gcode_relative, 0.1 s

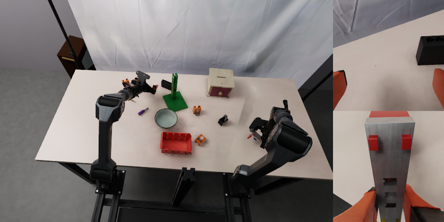R 193 -464 83, -15 -17 -97, 77 -64 0, 28. L 578 157 65, 77 -40 -50, -46 -89 0, 99. Camera -193 48 943, 54 0 -84, 2 -100 2

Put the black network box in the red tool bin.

T1 G91 G1 X0.0 Y0.0 Z0.0 A0.0 B0.0 C0.0 S0.0
T2 G91 G1 X3.7 Y-6.9 Z1.9 A-0.6 B-1.4 C-2.2 S99.8
